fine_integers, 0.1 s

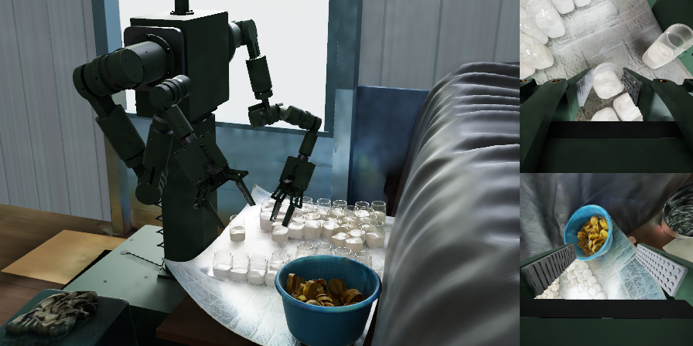R 346 -419 323, 56 2 -83, -51 -78 -36, 85. L 283 90 87, -21 -47 -86, -92 40 0, 45. Camera 860 -1675 931, -32 88 -34, 94 34 0
34588,-41932,32313,-26611,9295,-8090,8520,28276,9042,8730,14559,-22262,4042,4481

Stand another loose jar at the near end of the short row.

34588,-41932,32313,-26611,9295,-8091,8520,28402,8428,10016,14547,-22238,4089,3886
